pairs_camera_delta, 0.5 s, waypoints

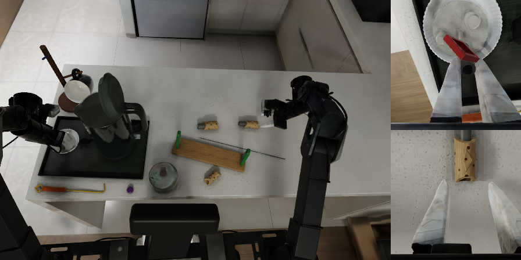R 268 -40 969, -50 25 83, 7 -94 33, 40. L -477 38 844, -5 26 96, 98 19 0, 15. Camera 871, 9 -48 -87

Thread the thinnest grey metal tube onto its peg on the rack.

R: position x=-19 y=+11 z=+29 rotation rx=+0.0 ry=+0.0 rz=+0.0 grip=+1 | L: position x=+0 y=+1 z=+1 rotation rx=+0.5 ry=+0.6 rz=-0.1 grip=-5
